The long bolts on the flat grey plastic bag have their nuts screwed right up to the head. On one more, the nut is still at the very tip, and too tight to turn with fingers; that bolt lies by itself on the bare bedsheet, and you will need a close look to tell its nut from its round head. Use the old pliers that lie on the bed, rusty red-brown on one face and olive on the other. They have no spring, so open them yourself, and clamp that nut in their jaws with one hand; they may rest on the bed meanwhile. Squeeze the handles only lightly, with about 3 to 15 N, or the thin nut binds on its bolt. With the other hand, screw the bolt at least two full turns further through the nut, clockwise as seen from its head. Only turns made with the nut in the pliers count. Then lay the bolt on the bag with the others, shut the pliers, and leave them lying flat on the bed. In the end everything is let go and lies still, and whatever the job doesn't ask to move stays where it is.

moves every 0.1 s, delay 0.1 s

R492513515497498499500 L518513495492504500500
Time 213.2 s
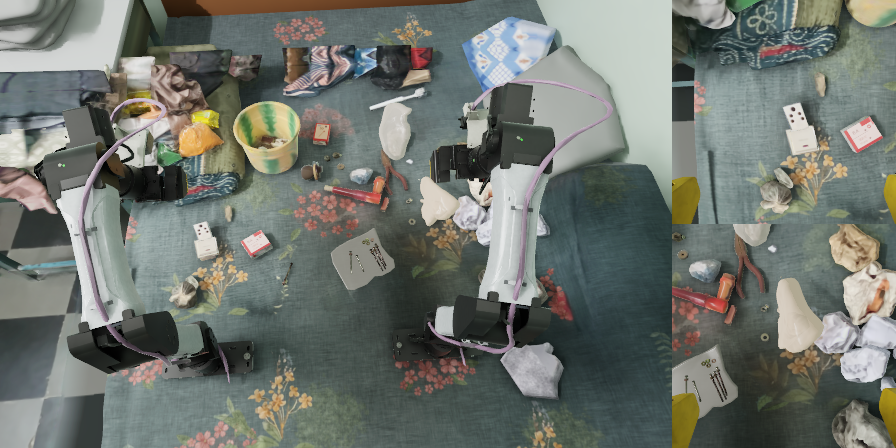C563 R558666371497588547600500506094 L405670362498589546600497509095

R484525531495496499500 L536526490484507500500
R477537544493494499489 L549538485478509500487
R477542550493495499489 L549545479474507500487
R479541549496496498465 L545548477473505501460
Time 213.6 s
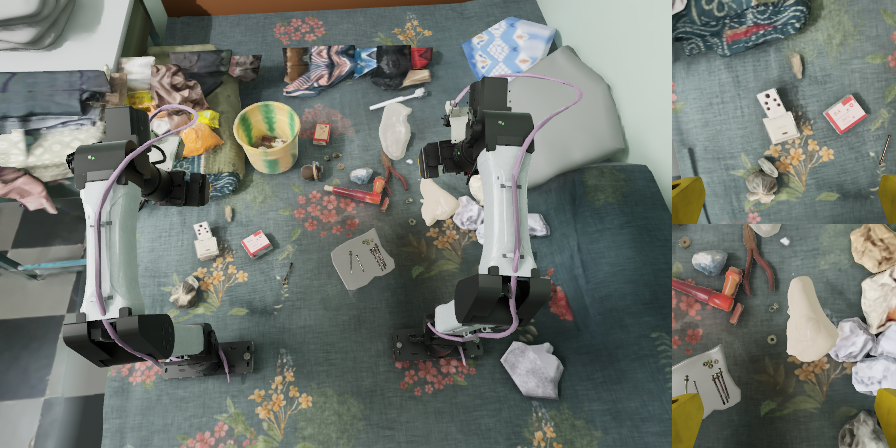C563 R552677382495593537599500514084 L420679360503595531600498495082

R480539548497496498470 L542548477474504502462
R480540546498496499470 L540548478475503503460
R480542545497496499485 L539548479476503503478
R480543544498496499492 L538549481477503504489
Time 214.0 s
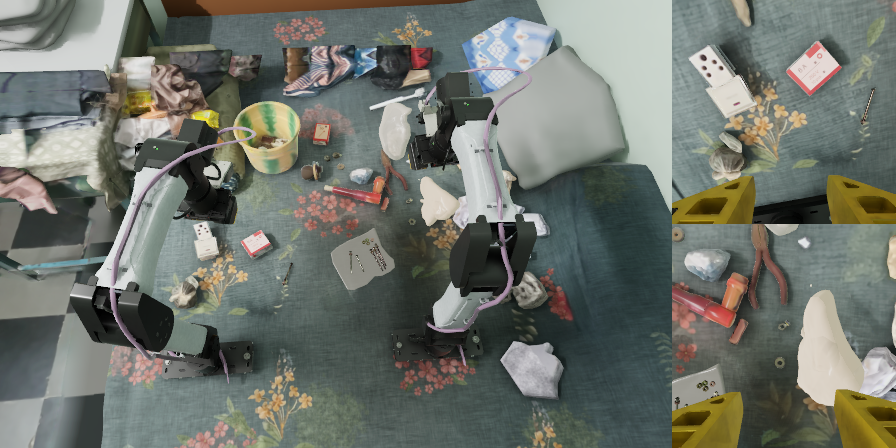C563 R547691393494595530598500519044 L433692355503600509599498486032

R479543544498496499500 L538550483479503504500
R480542545500496499500 L537551483480503504500
R480541545500495499500 L537551484481503504500
R481543543500495499500 L536552484481503504500
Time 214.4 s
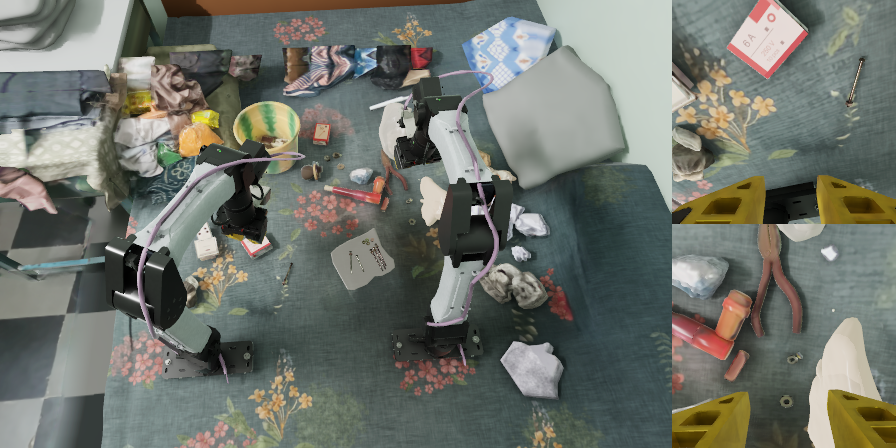C563 R540711406494597522597500525040 L447711349496599485597501477026

R481544542500495499500 L537553485481504504500
R481546541499495499500 L536554484481504504500
R481547540499494498500 L535553483481504505500
R486530529500496499500 L523534487487501503500
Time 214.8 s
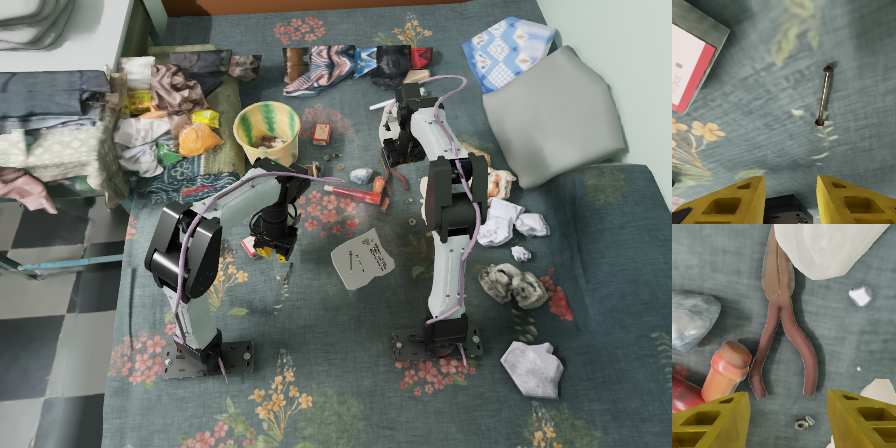C563 R536725417494598518596501528040 L458727346489595470595501469026

R492513515501497499500 L512514492492499502500
R496498506 L504496497497497500500
R498492506503498500500 L500492497498497500500
R497493506 L498493495497497501500
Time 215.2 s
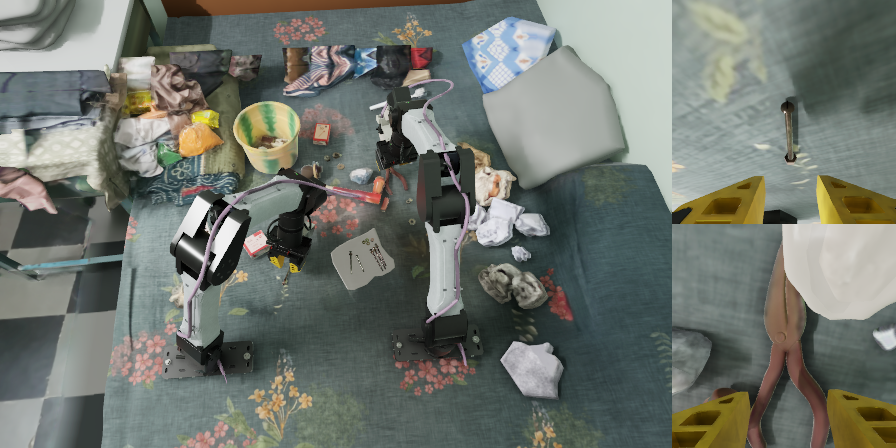C563 R534733421495599516595500530040 L463735344487593465594501467026

R497493505 L498493495497497501500
R498493504 L497493495497498501500
R498496502 L497493495497498501500
R499497501 L497495496
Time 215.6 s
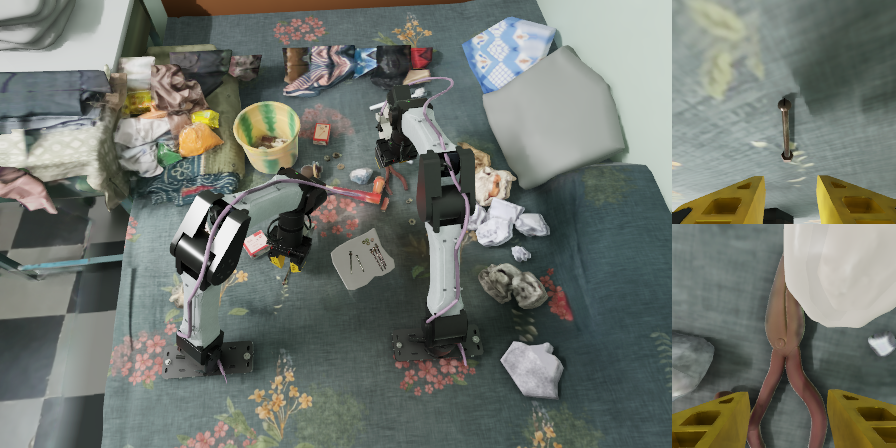C563 R533732422494598518595500531040 L463734343487592463595501468026

R499498500 L498496497
L499498499
hold
hold
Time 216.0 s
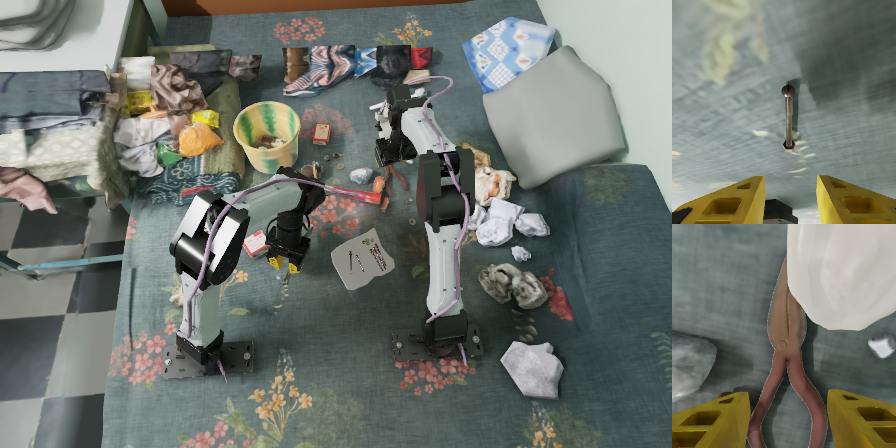C563 R533732422494598518595500532040 L462733342487591461595501470026

hold
R500507500 L501506505
R500514501 L502512508
R499519501 L503517510
R500524499 L503520510500501500495
R500526497 L503522507500502501495
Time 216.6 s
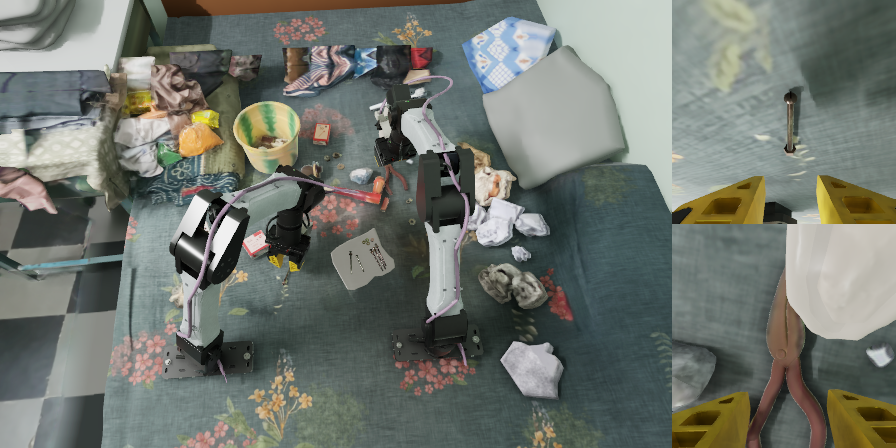C563 R533732424494598521595499532040 L463734344488592462596501471024

R500526496497501499500 L502521505
R500527496496501499500 L501520505
R501527495496501499500 L501518503
R501528494495501499500 L500519502
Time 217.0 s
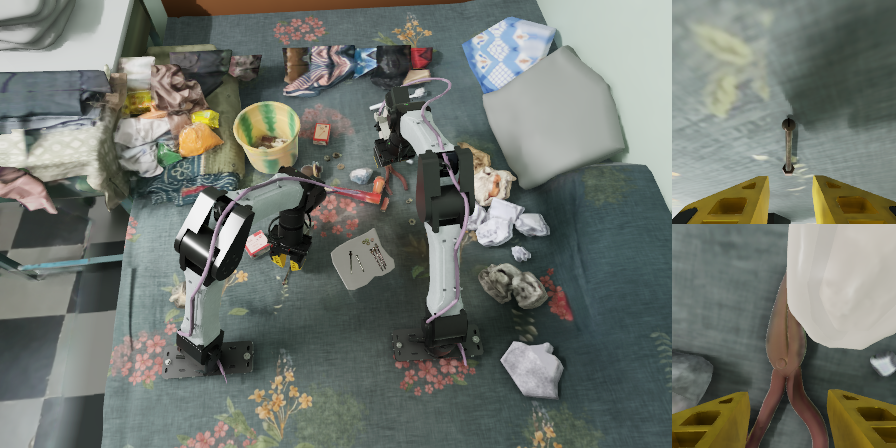C563 R532734424494597522595499532040 L463737345488592462596500471022

R502529493495501499500 L499520501
R502528493495501499500 L498520500
R502527492495501500500 L498518499
R502524492495501500500 L497516498498502502500
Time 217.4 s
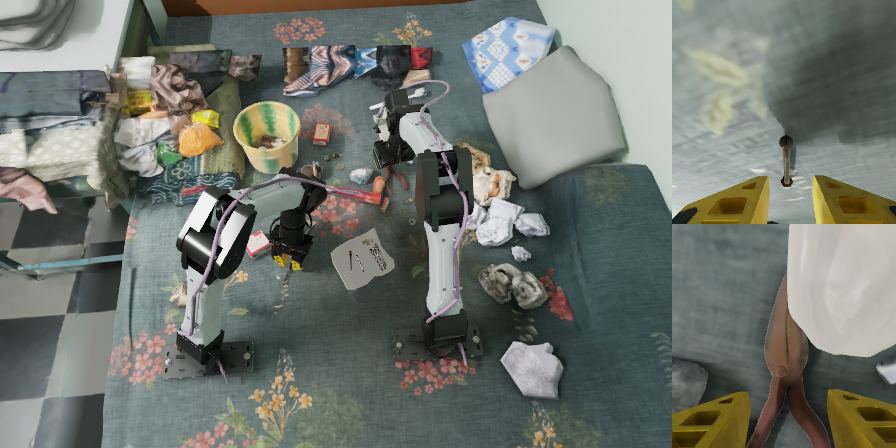C563 R532736425494597522595499532040 L464739346489592463596500471022

R502522493495501500500 L497515497498502502500
R502521493495501499500 L496515496497502502500
R502521493495501499500 L496515497498502502500
R502518493496501499500 L496513496498502502500
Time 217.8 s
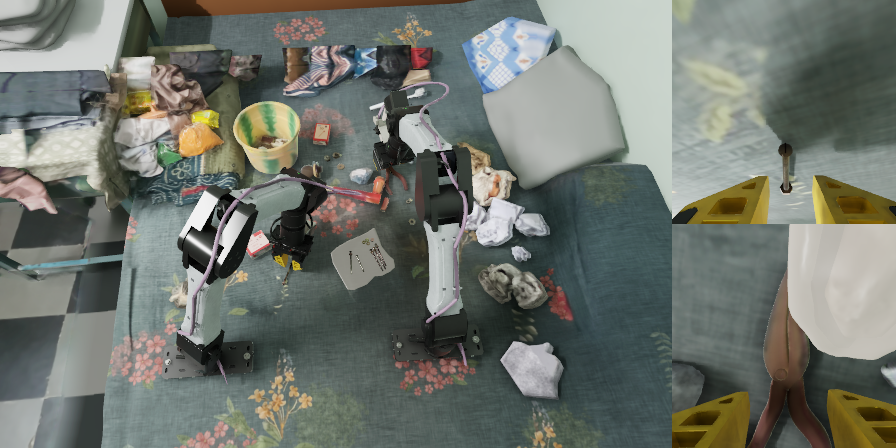C563 R532739424494598520595499532040 L464741346488592462595500470022

R501511494 L498507498
R501503498 L500502500
R500498502
R500498501
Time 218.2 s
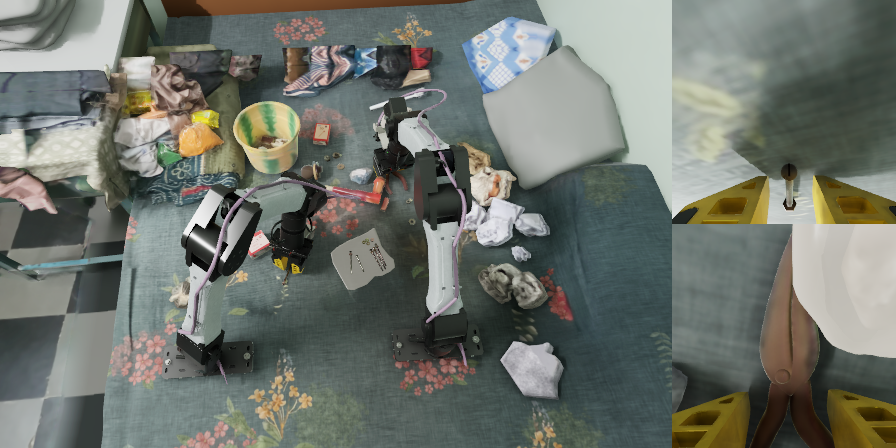C563 R533742422495598517595499532040 L463742345487591462595500469022

R500498501
hold
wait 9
R500499500500499500477 L500500500500500500487
R500498500500499500477 L500500500500500500487
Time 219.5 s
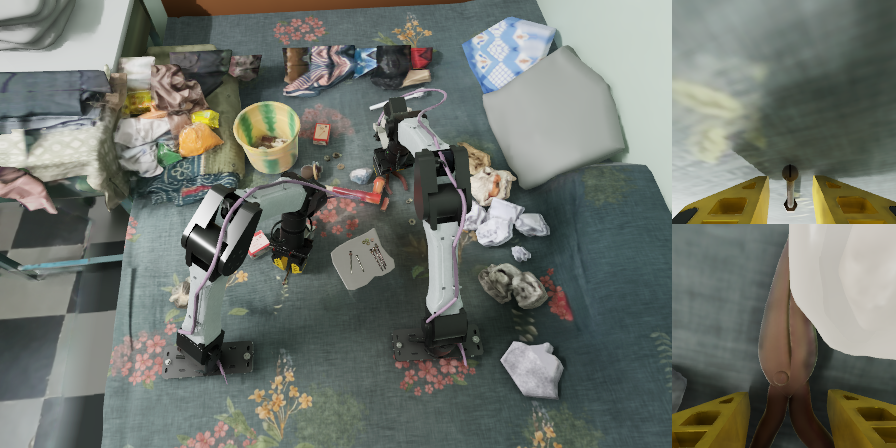C563 R533742423495598518595499531034 L463742346487591462595501469016

R500499500500499501484 L500500500500500500493
R500499500500500501484
R500499500500500501484
hold
L500500500500500500491
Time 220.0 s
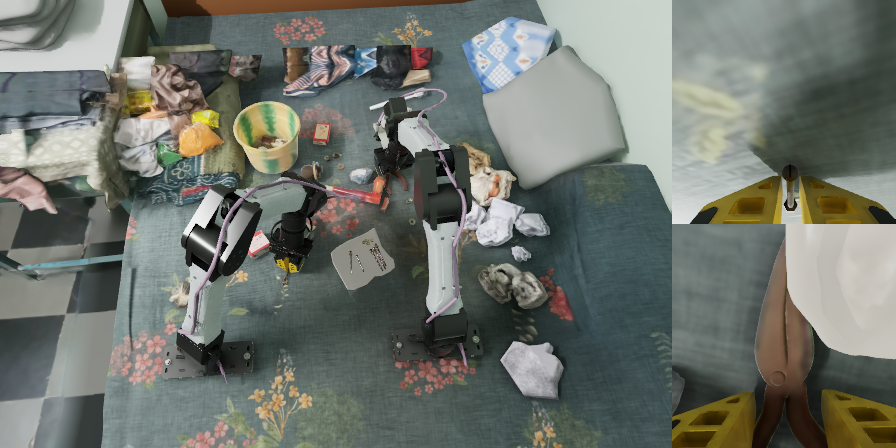C563 R533742423495598518595499531034 L463742346487591462595501469009

R500498500 L500500500500500500491
hold
R499498500
R499497500500498500490 L499486501501501499500
R499495499500497500490 L498472503503501499498
R498494497500493500490 L493462511513507494498
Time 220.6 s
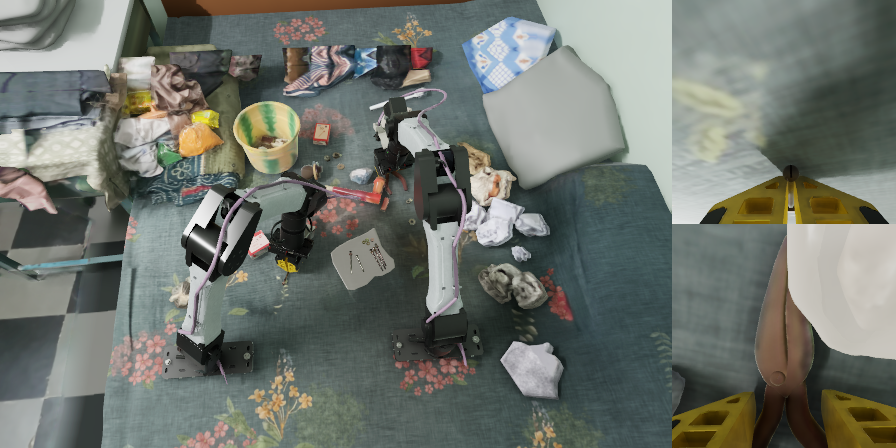C563 R533742423495598518595499532034 L463742345486591461595501469003

R498493495500490500490 L489455521524513489498
R498489494500487500490 L483455530535520482498
R498485493500487500490 L479463538542524479498
R498477492500488500490 L479473545545526475498
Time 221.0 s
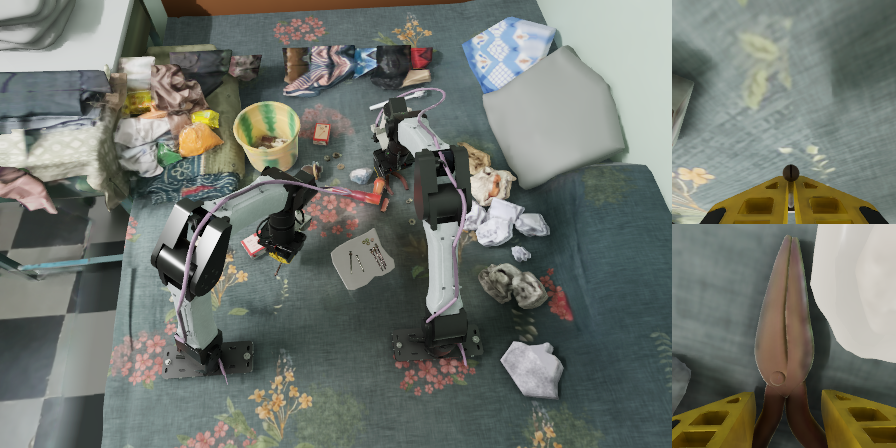C563 R532742422493598516591499541034 L458729349497599486589497455003

R498468492501490501490 L483478551547528471498
R497457492502492501490 L487479556548530466498
R496449493503494501490 L492478559549532463498
R492449490504495501490 L497477559548534459498
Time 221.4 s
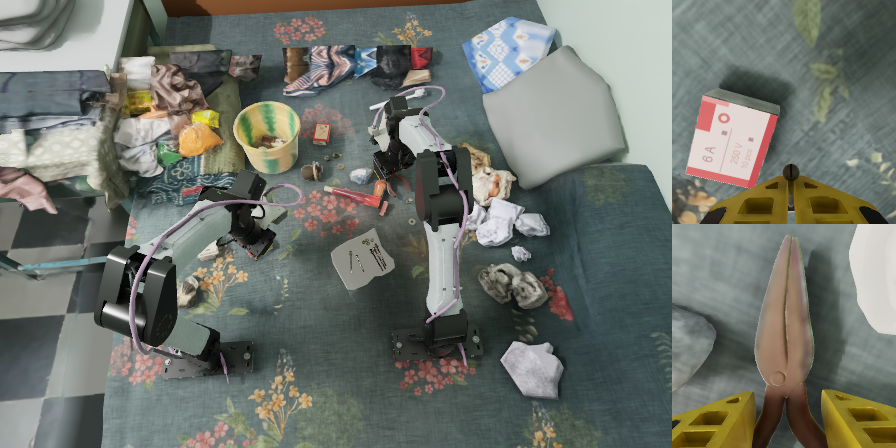C563 R532738418492599513588501548034 L448728358521597515580492440003

R490455485504495500490 L501474558549536456498
R487466479503496500490 L501472556549537453498
R485478475501496500490 L501474550548537452498
R490488480 L506473535539529464498
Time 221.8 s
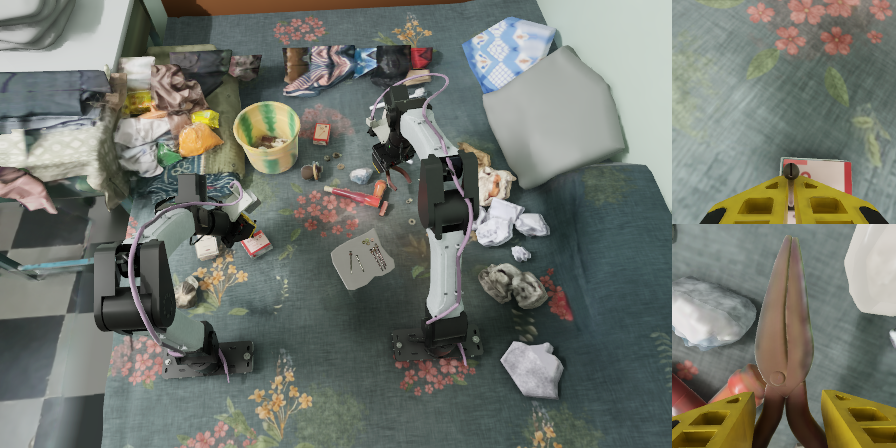C563 R528726414491598516585500552034 L442729374570564531555480419003

R496493489 L508474524533520480498
R500493496 L512469511525513489498
R501493498 L509470511520508493498
R501493498 L506476510515505495498
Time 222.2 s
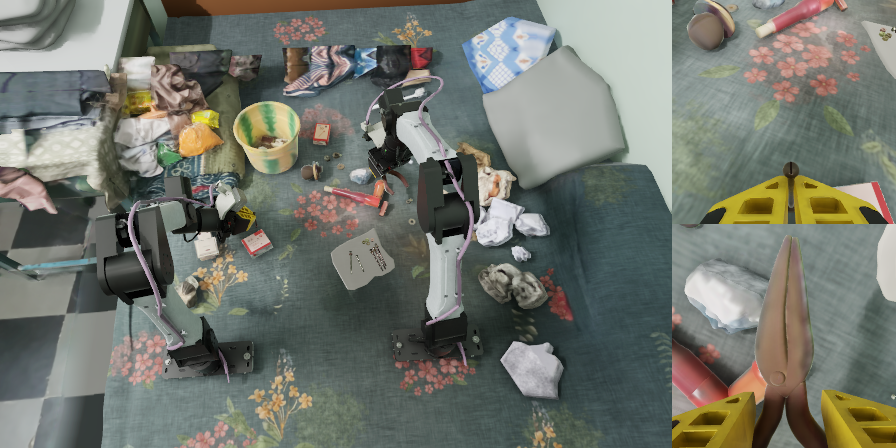C563 R527726412491599514585500553034 L443728377582548531542486410003

R501493499 L504478509513504496498
R501493499 L503481508510503497498
R501496500 L502485506507502498498
L501490503504501499498
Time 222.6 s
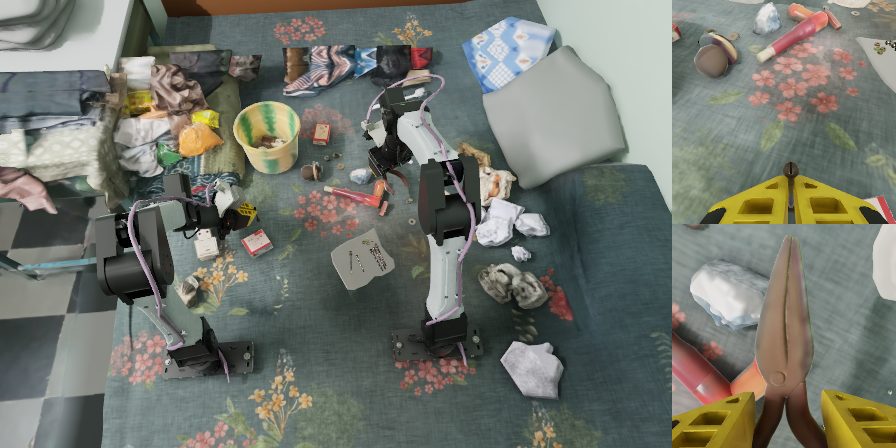C563 R527723412490598516585500553034 L445723380585541533538494408003

L501496501
R500502500
R500502500
L499502499
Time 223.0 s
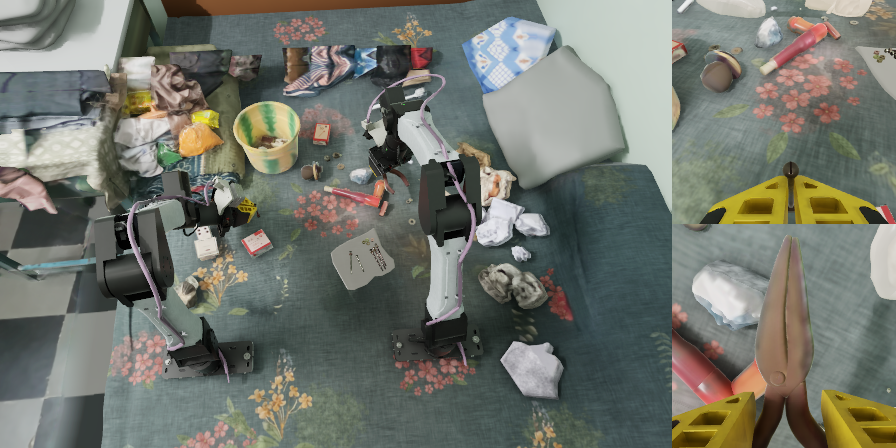C563 R527723411490598516585500553034 L445722380586539533537496407003

R501502500 L499502499
L499502499
L499502499
L499502499
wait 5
R488501492
R476501482
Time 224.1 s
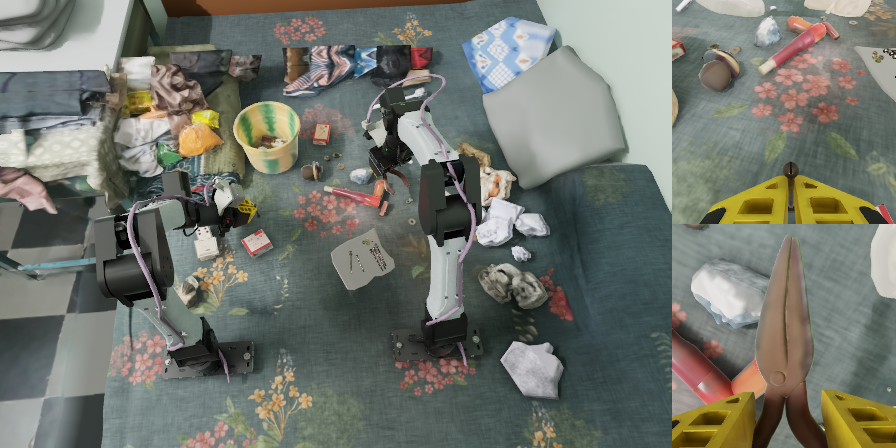C563 R527724411491598516585500553034 L445722380586540533537495407003

R466499476
R460492476503500501490
R460486481506501502490
R464487483506502502490
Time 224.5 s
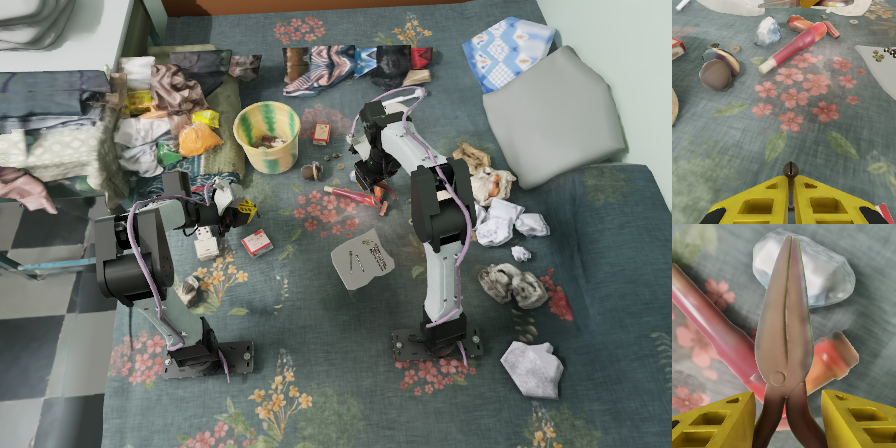C563 R515726401491599511583501555034 L445722380586540533538495407003

R465489482505503502490
R465492481504503502490
R465493481503503502490
R464494480503503502490
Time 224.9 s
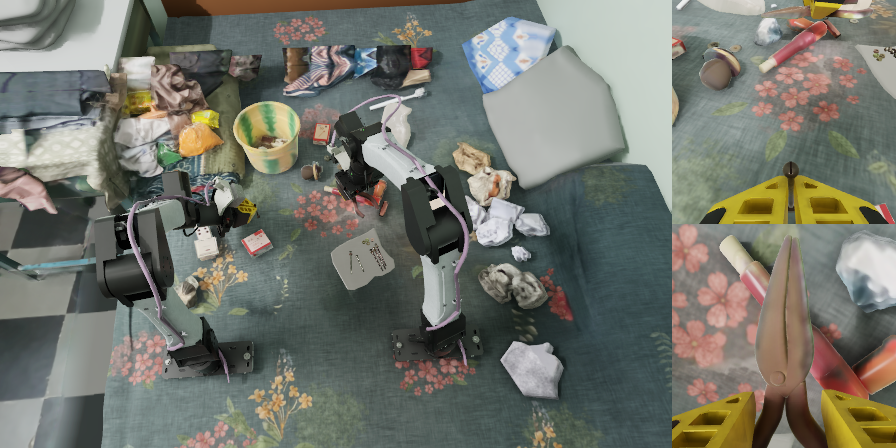C563 R505726394491599512583500556034 L445722380586540533538495407003

R464495480504503502490
R465496480504503501490
R465497480504504502490
R464498481504504502490
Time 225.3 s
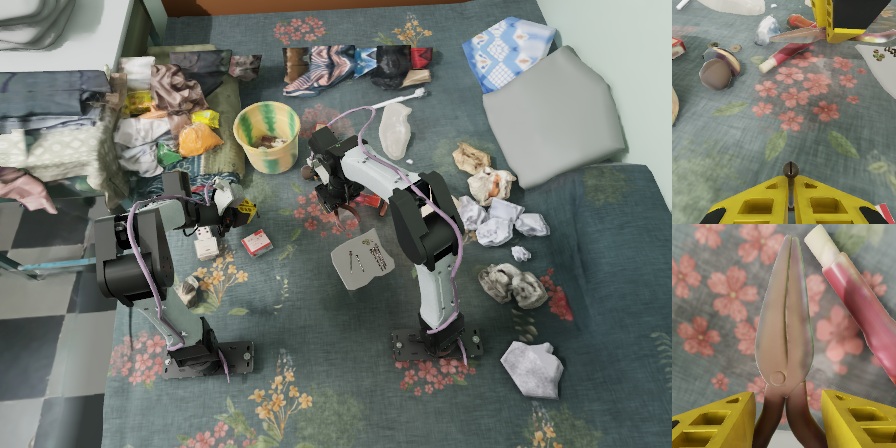C563 R491727385492599513583500556034 L445722380586540533538495407003

R466500481504504502490
R465501481503503502490
R465504480503504502490
R468506483503504501490
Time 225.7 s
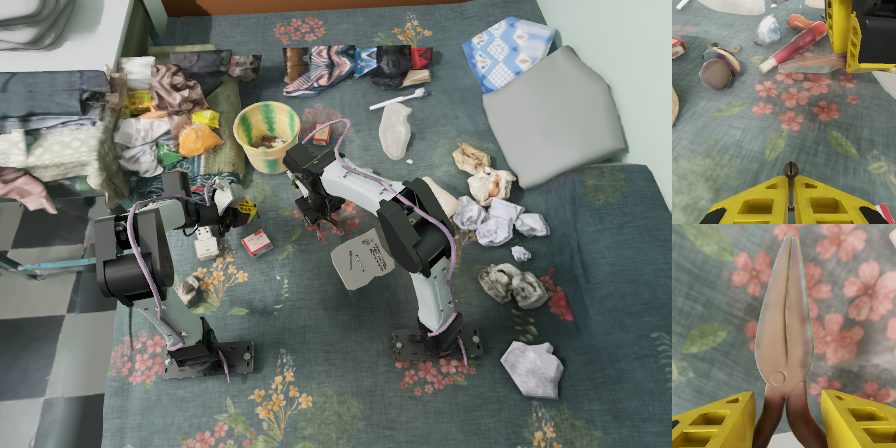C563 R480727377491599514583500556034 L445722380586540533538495407003

R471514486502504501490
R476521490501503500490
R482524495501503499490
R486525497501503499490
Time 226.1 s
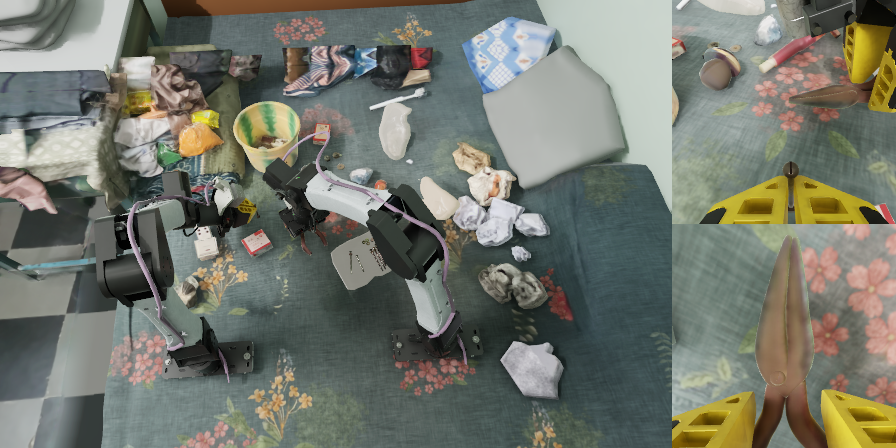C563 R473729372490598515583500555034 L445722380586540533538495407003

R489523498
R491521499
R492520500
R494518501
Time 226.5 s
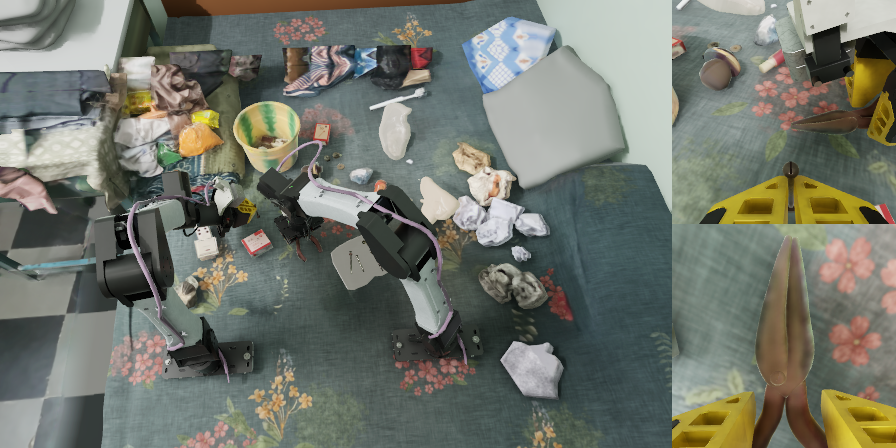C563 R470735370490598515584500554034 L445722380586540533538495407003

R495518501
R496517501
R497517502
R497518502
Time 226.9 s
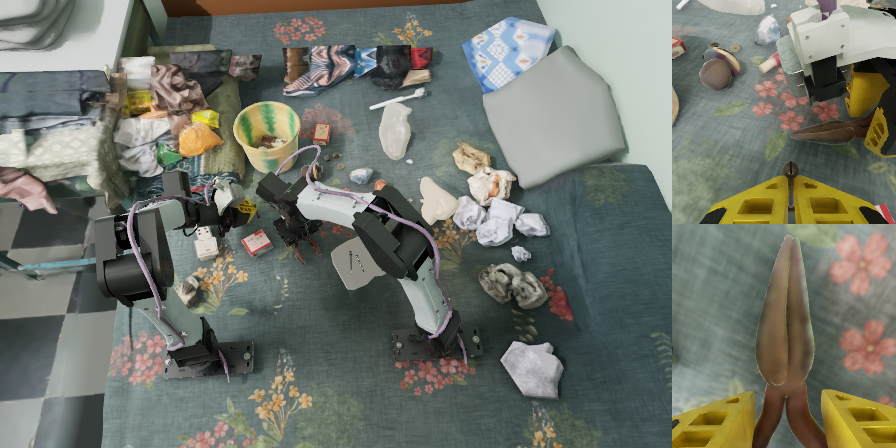C563 R469737370490598516585500553034 L445722380586540533538495407003

R498516502
R498513502
R498510502
R498509502
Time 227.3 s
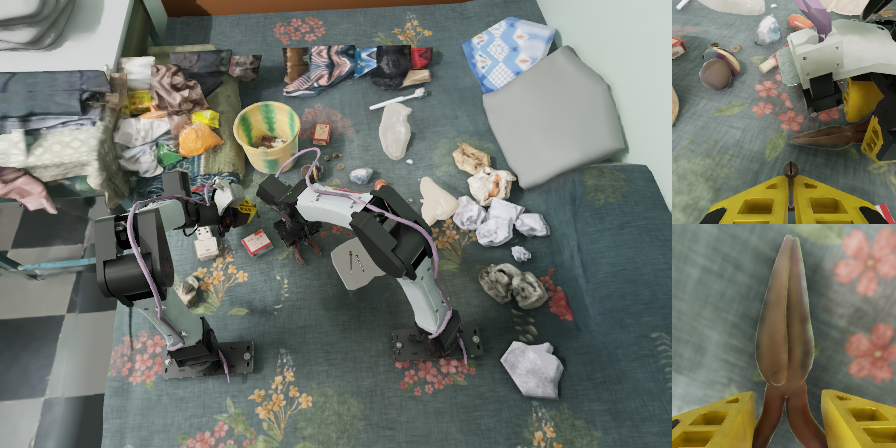C563 R469739370490598516585500553034 L445722380586540533538495407003

R498509502
R498509501
R499508501
R499504501
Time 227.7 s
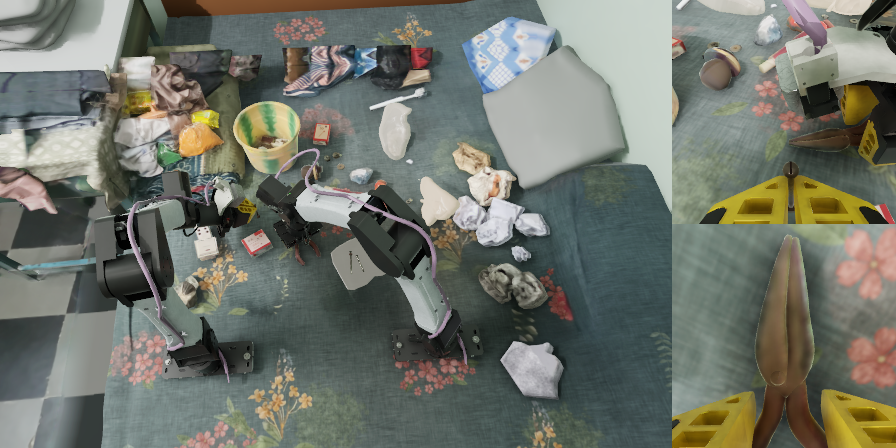C563 R469740370491598516585499553034 L445722380586540533538495407003

hold
hold
hold
hold
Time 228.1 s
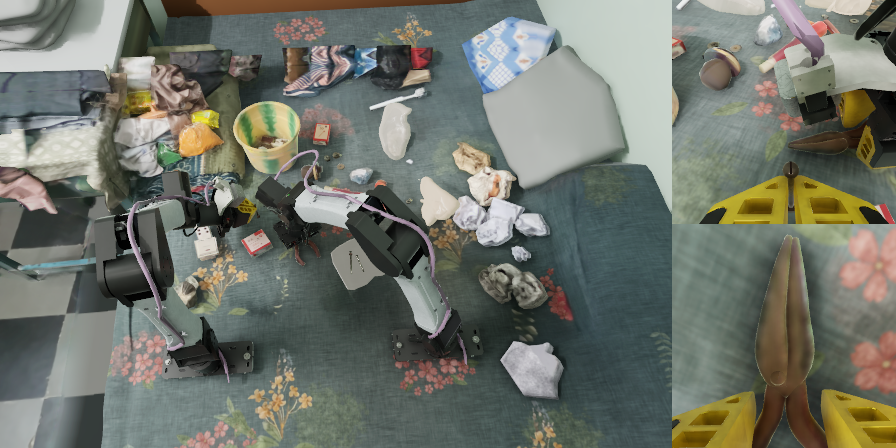C563 R469741370491598517585499553034 L445722380586540533538495407003

hold
R500501500
R500502500
R500502500500500500514
R500502500500500500511
R501502499500500500508
R501502499
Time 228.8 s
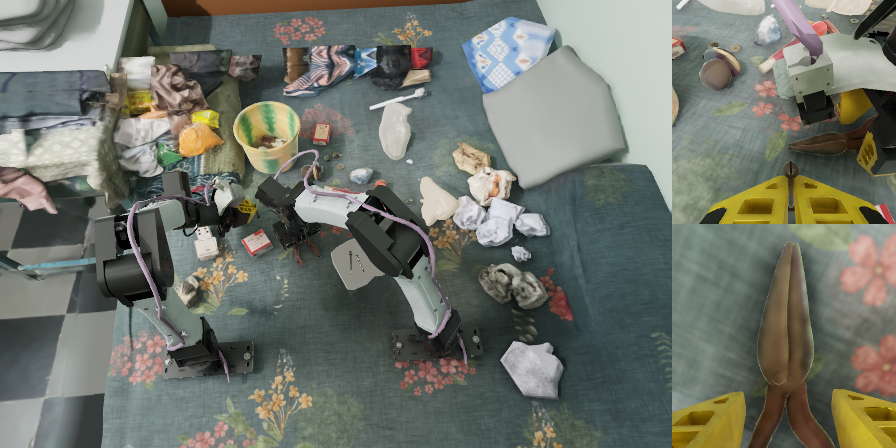C563 R468741371491598517585499553045 L445722380586540533538495407003

R502502498
R502502498
R502499498
R501495499
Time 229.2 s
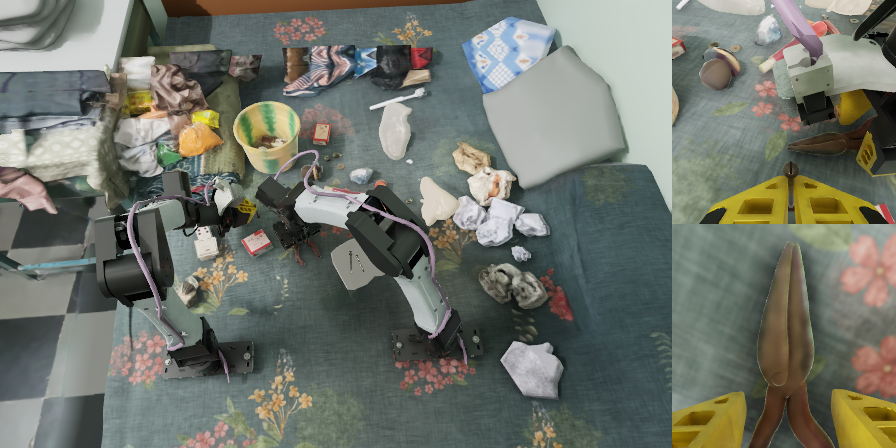C563 R468741370491598517585499553044 L445722380586540533538495407003

R502486498
R502477496
R507474488504500503462
R509471481509499507462
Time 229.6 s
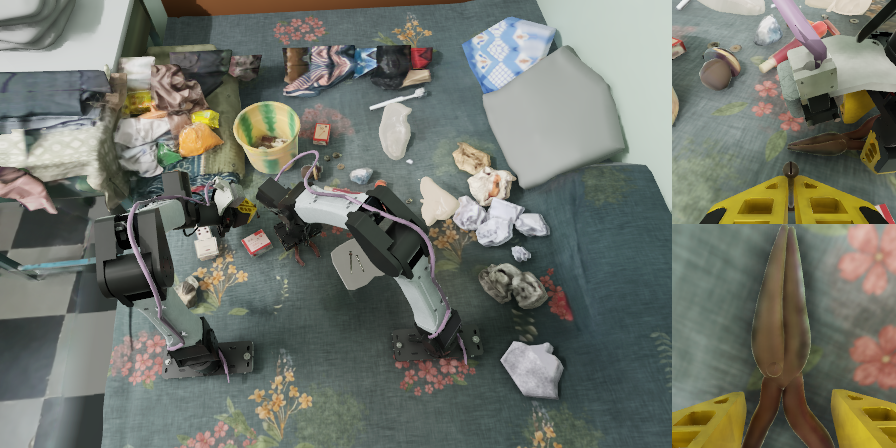C563 R470741369493598516585498553041 L445722380586540533538495407003

R507473485509499507469
R502477489511500509469
R497483497512501511469
R501488494512501510490
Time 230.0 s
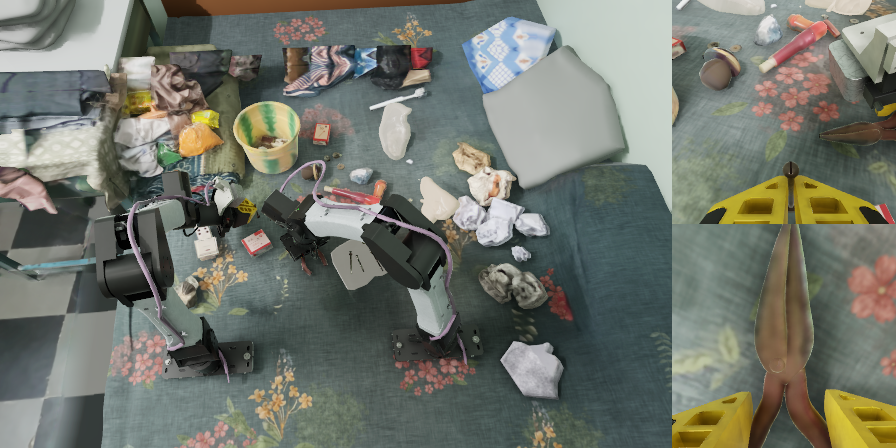C563 R475739361490597522584496554037 L445722380586540533538495407003

R498489497510501509490
R491489504509501510490
R491492506508501508490
R491492507506501507490
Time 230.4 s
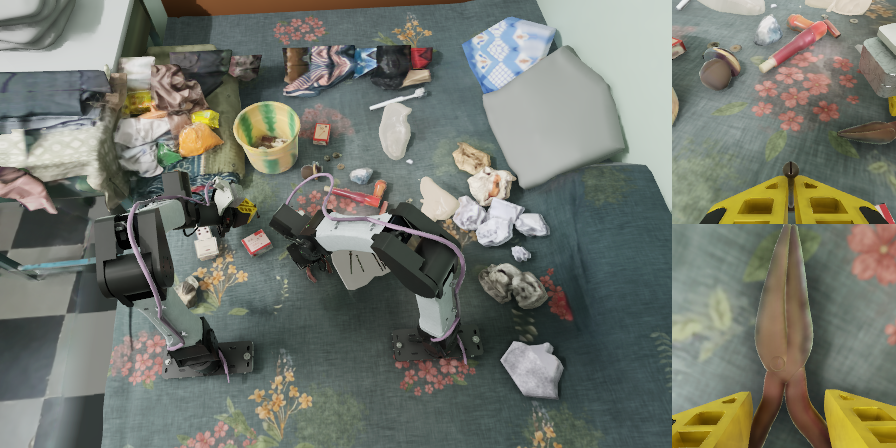C563 R477741358487596527584496554037 L445722380586540533538495407003

R491493506505500506490
R491494506504500506490
R492495505504500505490
R493497505503500504490
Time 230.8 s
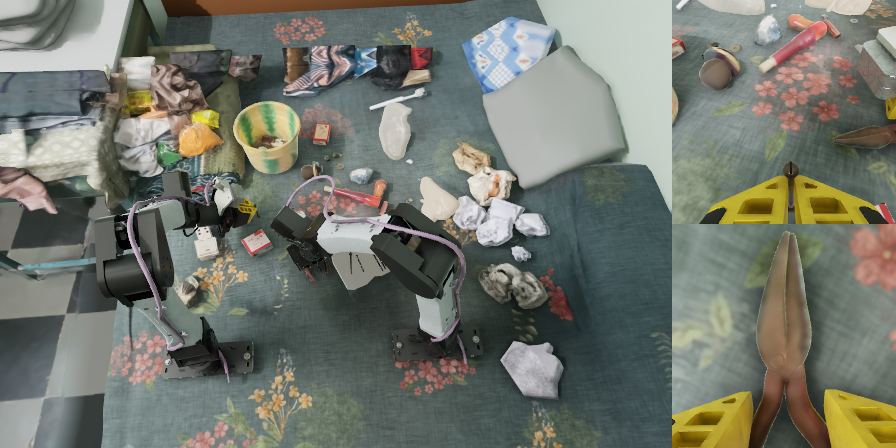C563 R476741358486595528584497554037 L445722380586540533538495407003

R494500504503500504490
R495500503502500504490
R495500503502500503490
R496500502501500503490
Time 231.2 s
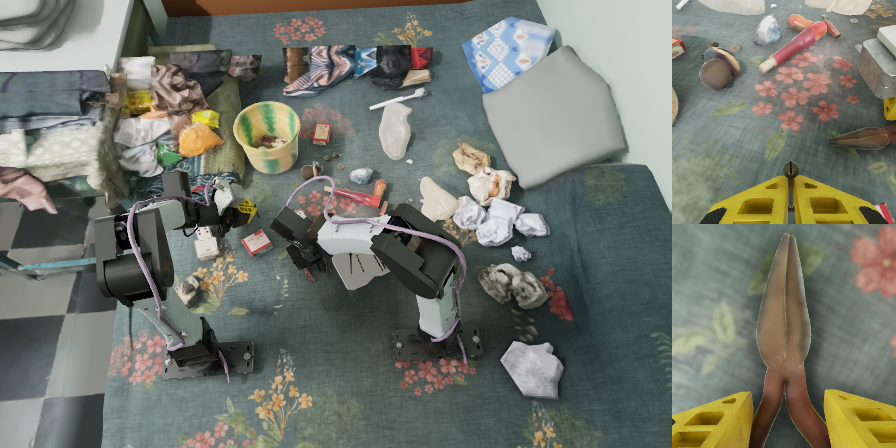C563 R475741359485594530584497554037 L445722380586540533538495407003

R496500502501500503490
R496500502501500503490
R496500502
R496500502
R497500502
R496498503
R496495503
R491494510
R486493516
R481495522
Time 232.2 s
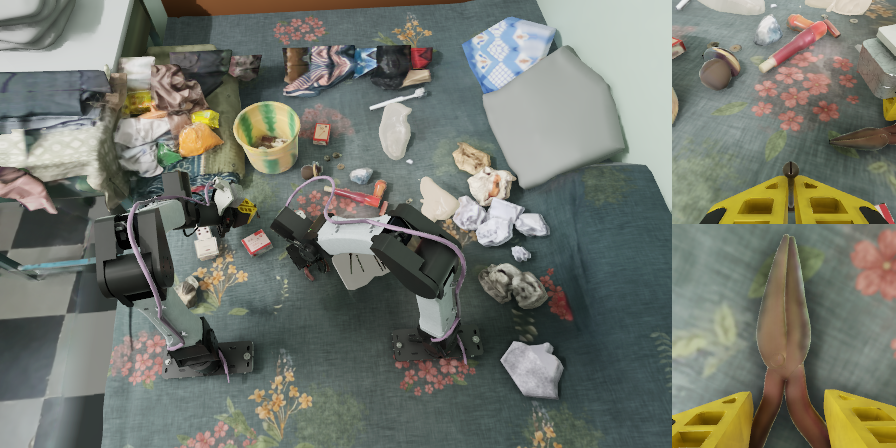C563 R474741360484594530584497554037 L445722380586540533538495407003

R479497525
R485499520
R491501513
R495501507500499501518
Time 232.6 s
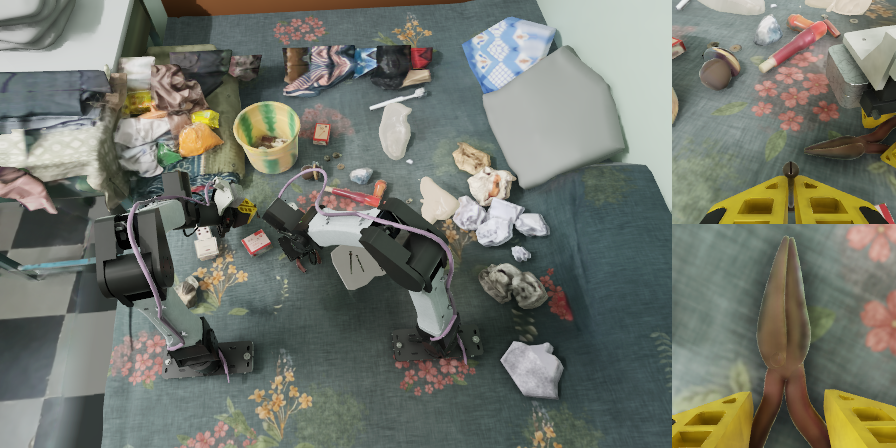C563 R470741365483593531584497553037 L445722380586540533538495407003

R496501506500499501518
R496501506500499501516
R496498506
R496498506
